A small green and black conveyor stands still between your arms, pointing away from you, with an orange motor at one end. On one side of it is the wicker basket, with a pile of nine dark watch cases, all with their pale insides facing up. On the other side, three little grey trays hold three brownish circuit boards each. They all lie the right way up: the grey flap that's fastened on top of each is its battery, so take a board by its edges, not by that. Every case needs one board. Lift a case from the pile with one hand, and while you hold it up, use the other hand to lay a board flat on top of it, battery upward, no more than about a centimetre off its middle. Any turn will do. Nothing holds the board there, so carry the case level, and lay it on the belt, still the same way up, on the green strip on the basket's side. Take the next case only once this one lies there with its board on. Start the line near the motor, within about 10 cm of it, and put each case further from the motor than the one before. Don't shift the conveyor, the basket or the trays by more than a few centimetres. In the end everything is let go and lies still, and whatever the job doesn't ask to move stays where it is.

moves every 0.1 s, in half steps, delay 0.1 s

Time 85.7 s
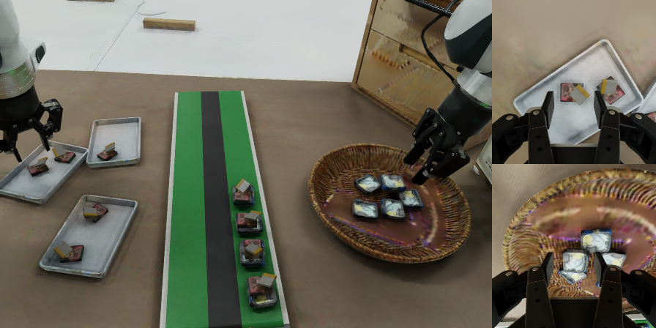C541 R583618378471596502494500400051e594500271 L406621389485597519576499565048e407502273

hold
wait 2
R497508500 L507500490
R496516502 L514500480
R493524502 L519514471
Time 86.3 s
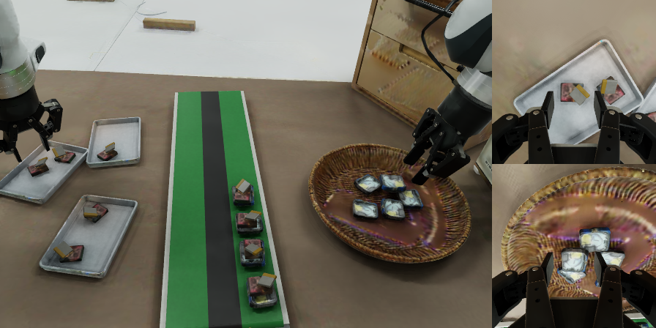C541 R583618378471596502494500400051e594500271 L406621389485597519576499565048e407502273

R490534502 L520526464
R486540503 L515538473
R486544506 L507544487
R488542510 L503538500506496500500
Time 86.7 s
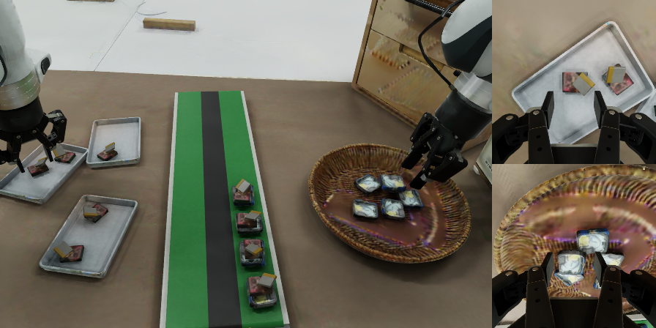C541 R582621377470596499495498400051e594501273 L408626384485598516577501564048e407502273

R489540512 L500534508507496501500
R492530512 L499524510506498503500
R493524510507500498500 L497516511506498503500
R495518511507500498500 L499510510507496501500
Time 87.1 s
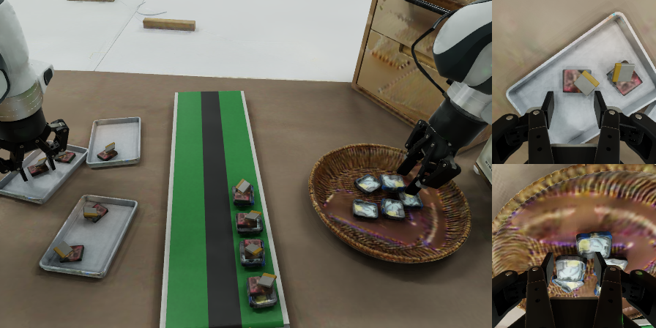C541 R582624377471596499495498400051e594501274 L408629384485598516577501564048e408503274

R496514510506500500500 L500506511507496501500
R496514510 L499506510507496501500
R496514510 L499506510507498501500
R496512507 L499506507
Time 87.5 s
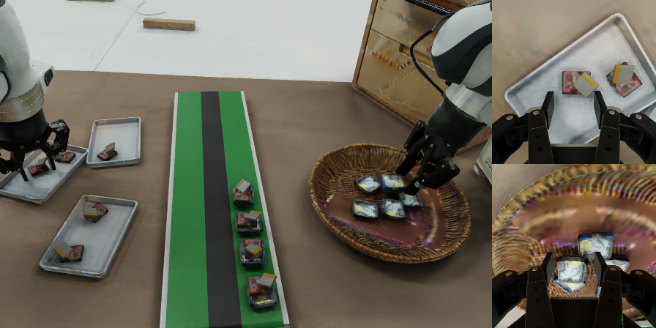C541 R582625378471596500495499400051e594501275 L408629385485597518577500564048e408503275

R496510504 L500506503
R497504503503500500460 L499504501500498500460
R497500503501500501460 L499500501500498500460
R497498500501500501460 L499498501500500500460
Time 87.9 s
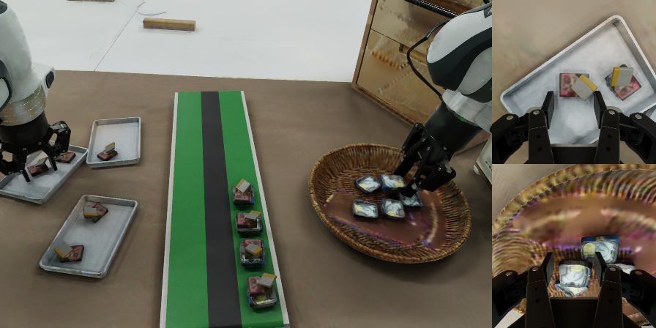C541 R581626378472596501495500400044e594502275 L408630385484597519576500565040e408503275

R499500499501500501463 L499498501500500500468
R499500499500500500463 L499498501500500500469
R499500499500500500463 L499498501500500500469
L499498501500500500469
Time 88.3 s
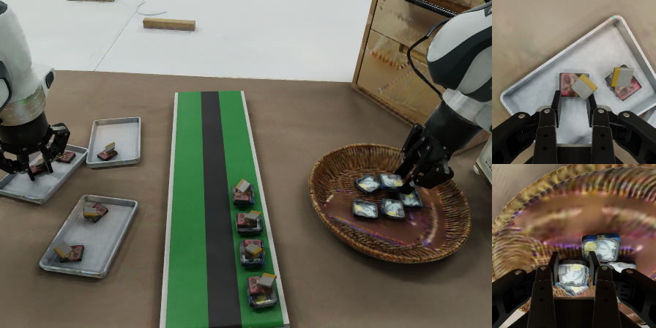C541 R581626378471596502495500400038e594501275 L408630386484597519576499565031e408503275

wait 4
R500486497 L501484501
R501472499 L501468501
R496442499500496500490 L501440499500510500490
R491414497500492500490 L500414494497520500490
R472400498497488500490 L504394487496534502490
R455396498497484500490 L511386483496544499490
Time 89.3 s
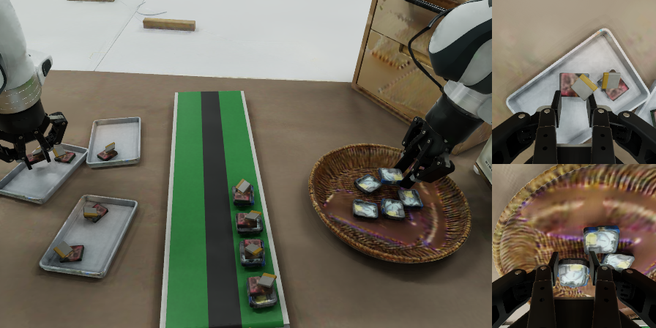C541 R579619379471596503497502400038e593501272 L408621388485596522580499559031e407502271

R435418499496480499490 L529390475494550497490
R425438498494480497490 L544400471494554497490
R446462499494486497490 L540432472493540499490
R448476500493486496490 L559448470491540497490
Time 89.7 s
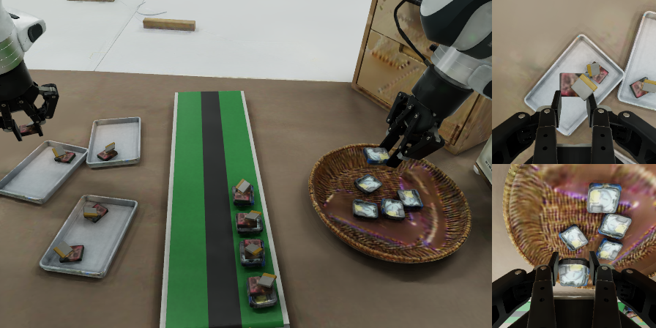C541 R567610379469595501507503400038e591500269 L410606387489596526592500539031e406499262

R443484501493486496490 L577460468491544497490
R458488504493490496490 L570474473493536496490
R446490507493490496490 L580480471493540496490
R441492510493488496490 L588486468493544496490
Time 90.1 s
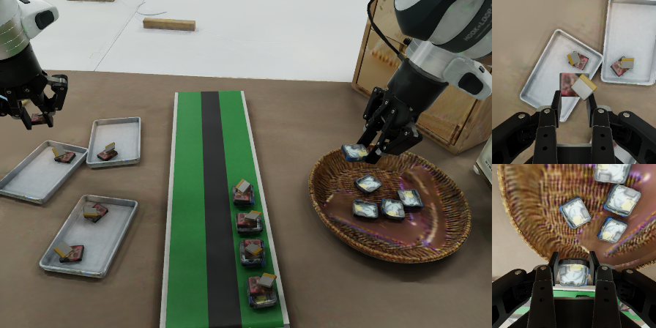C541 R558609379469595499514504401038e589500270 L419601386493596527598501522031e407499257

R454492511493490496490 L573490470490536496490
R445494511493488496490 L581494467491540497490
R438494513494488494490 L590494467491544497490
R454492511494490494490 L576494470493536496490
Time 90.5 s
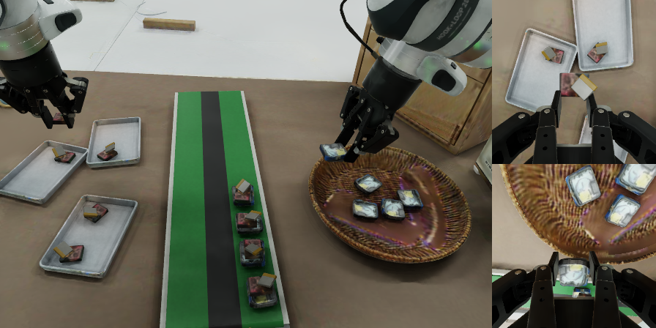C541 R548609379469595497521504402038e588501272 L430600384497596527600502503031e407499256

R444492513493490493490 L583494468493540496490
R440492514494488494490 L588492468493544496490
R454492514493490496490 L573494473493536496490
R445494514493490496490 L580492471493540496490
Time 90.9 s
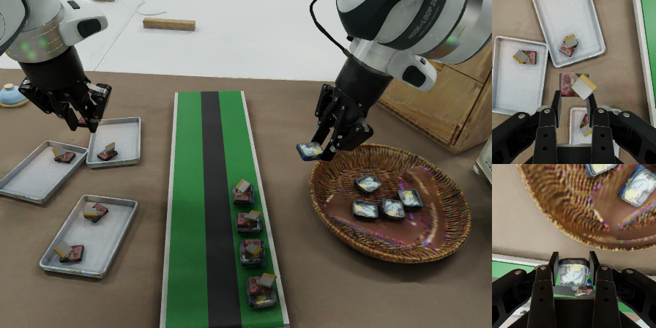C541 R537608380470595495527504404038e587502275 L440600382502596527599502484031e408499256

R440494514491488495490 L588494471493544496490
R454494514493490493490 L574494474493536496490
R444494516494490494490 L583496471493540496490
R440494517494488494490 L590496472491544497490
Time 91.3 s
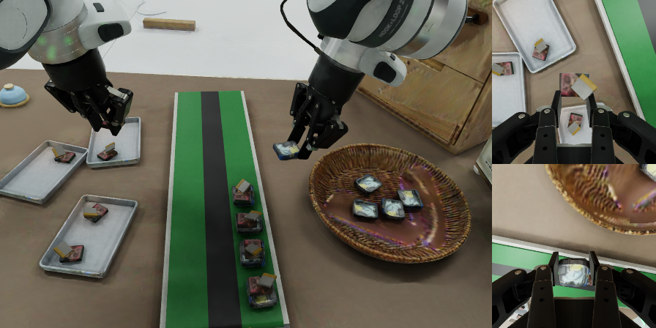C541 R527609380471595493534504406038e585503279 L450599380507596527594503467031e409499256

R455494515494490494490 L576498475491538497490
R447494516494490494490 L583500477491540497490
R440494517494488494490 L591502476491544497490
R454494517493490493490 L577504480490536496490
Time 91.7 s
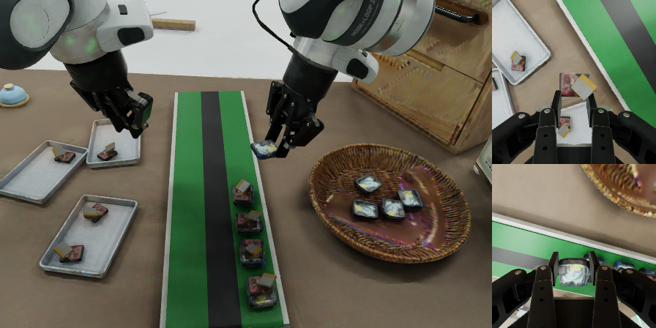C541 R517608381471595491540504408038e583506284 L461598377511596525586503450031e410499256

R447494518493490493490 L583504482490540496490
R448494520494490494490 L583504485490540499490
R454494520494492494490 L579504487490538499490
R458496518494492494490 L576504490491536497490
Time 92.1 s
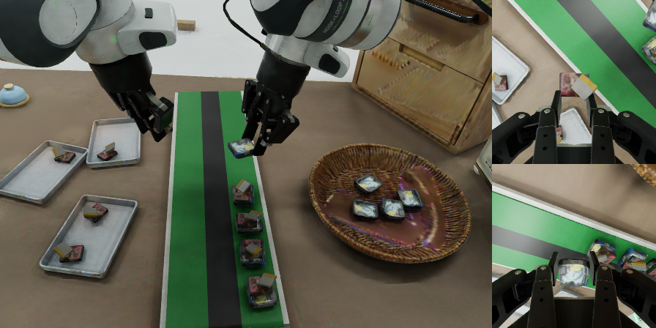C541 R507608382471595489546504411038e581508288 L471598376514596522576504436031e412499259

R467496518496494493490 L568506493490534496490
R474496516496494493490 L559506496490530496490
R481496515496496493490 L552506494491526497490
R486494515494496492490 L547506495491522497490
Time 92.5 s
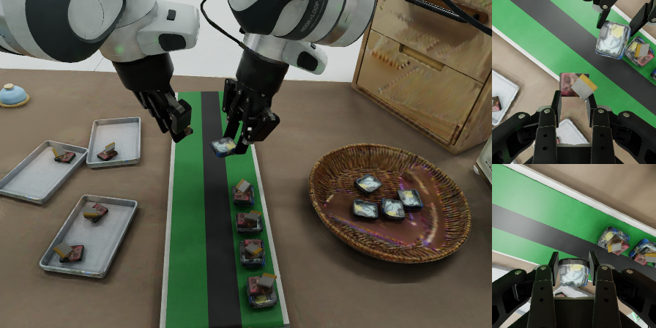C541 R500608382472595488550504414038e578511291 L477598377517596520567504426031e414500262

R495494514494498492490 L539504490491518497490
R496494516496498493490 L537504491490520496490
R498496514496498493490 L534504493490520496490
R498496514496498493490 L535506495490522496490
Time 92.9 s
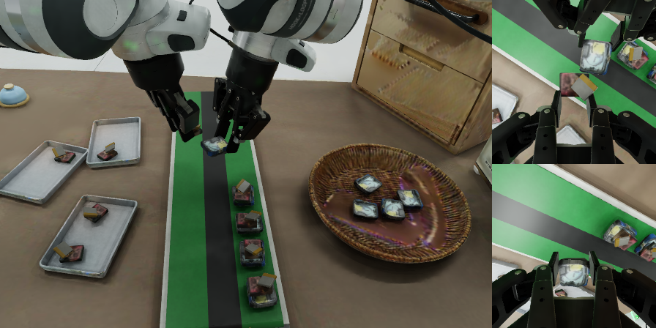C541 R497608383472595487553503415038e577512293 L481598378518597519562504421031e415501264

R497496511496498493490 L534506496491522497490
R503496511496498493490 L531506494491516497490
R509496511496500493490 L527506489490512496490
R513496512496502493490 L524504487490510496490
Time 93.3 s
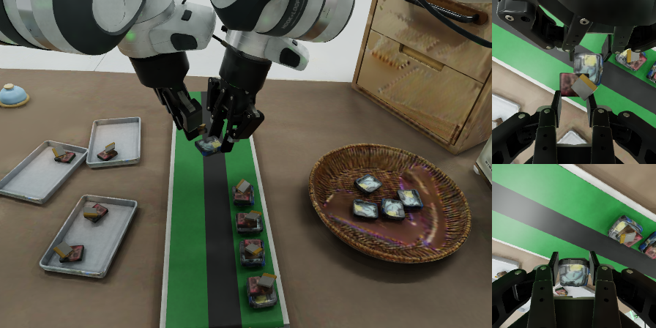C541 R495608383472595486554503416038e576513295 L482598379519597518557504418031e416501266

R516496512497502492490 L521504484490508496490
R517496511497502492490 L518502484490506496490
R516496509497502492490 L518502484491506497490
R513496510497502494490 L515502490493506499490
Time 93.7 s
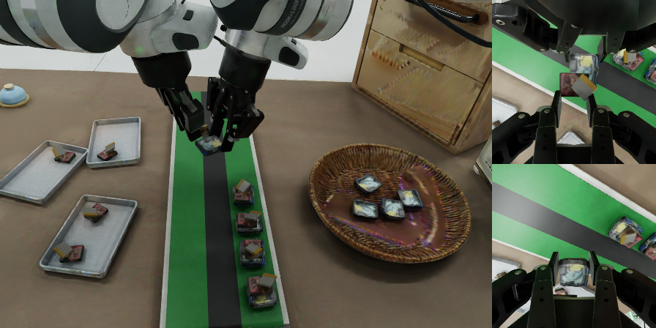C541 R496608383474595486554502416038e576514295 L484598378520597515555502417031e416501267

R510498507 L511502494496504499490
R507500504 L504502498
R504502501
L496500502
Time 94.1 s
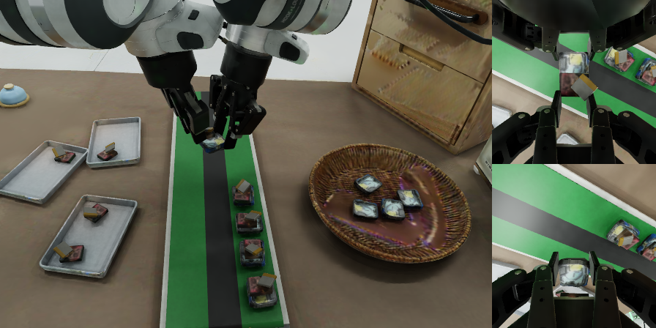C541 R497608384475596485553500416038e576514296 L485599377521597513554500416031e417502268

hold
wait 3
L510502504
L520502511
L527512518
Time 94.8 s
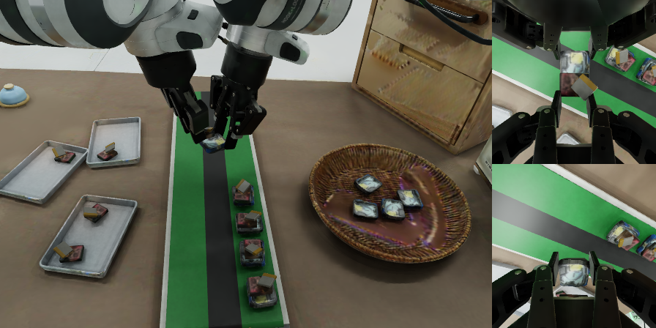C541 R497608384475596485553500415038e576515296 L486599377521597513553500415031e417502269

L530522520
L522526518
L516526515
L510516512
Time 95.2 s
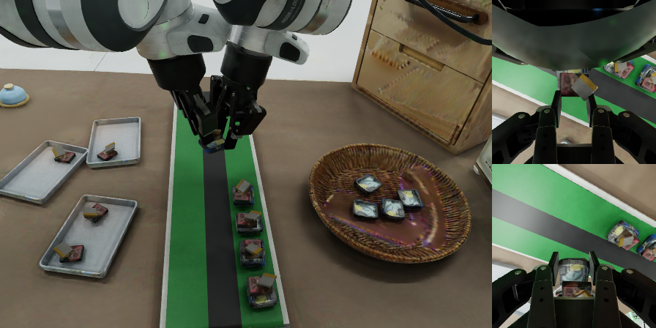C541 R497608384475596485554500416038e576515296 L489602379521597512552499415031e419503271

L506508511
L505502510
L505500510
L505500510
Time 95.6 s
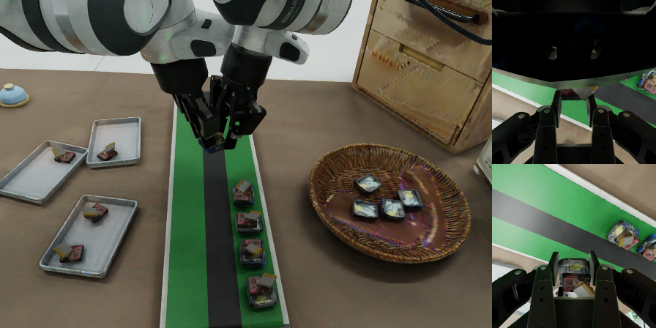C541 R497608384475596485553500416038e576515296 L489602379521597511552499415031e419503272

L503502508
L503502508503496500514
L503502506503496500509
L502502504501498501509
L499502501501498501505
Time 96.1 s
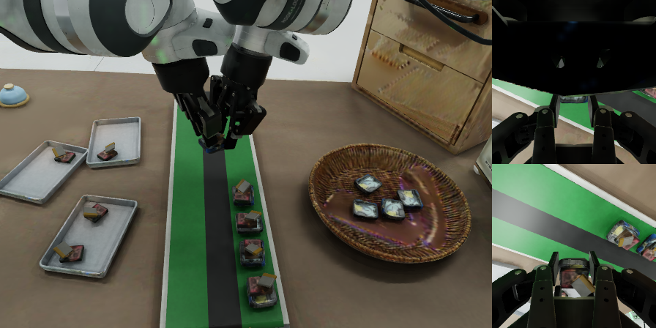C541 R497608384475596485554500416038e576515296 L490602380521597513554499416041e420504273

hold
L496500502
L494500500
L497500500
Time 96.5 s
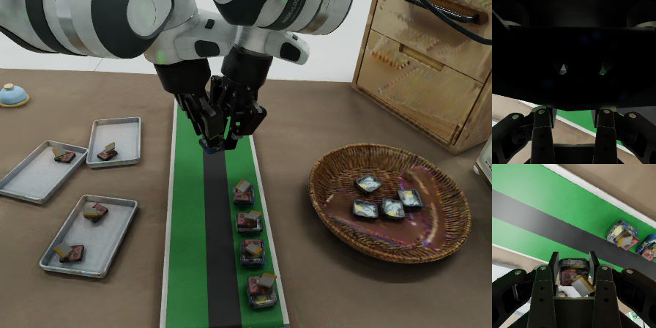C541 R497608384475596485554500416038e576514296 L490603380521597513554500416040e420504273

hold
hold
hold
hold
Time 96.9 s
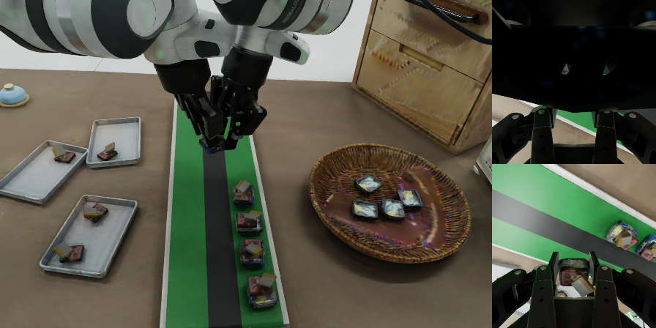C541 R497608384476596485554500416038e576514296 L490603380520597513554500416040e420504273

L491490495
L483478489
R508500500500506500490 L455472496497498503500
R518502498500514500490 L429468502493494507500
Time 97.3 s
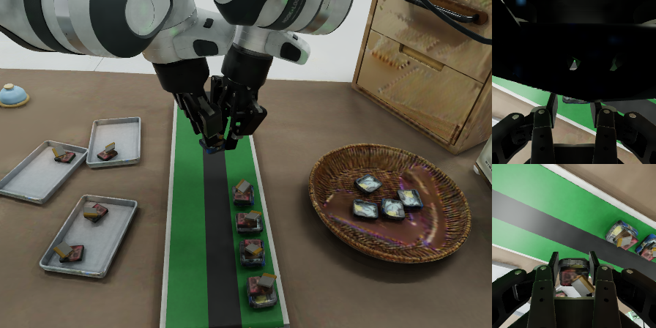C541 R497608384476596485553500416038e577514296 L489602381520597514555500416040e419503272

R521502498500516500490 L426472499492494509500
R527502495500522500490 L421486511489490512500
R530504492500528503490 L421498519486488515500
R531504491500530503490 L426508523485486516500
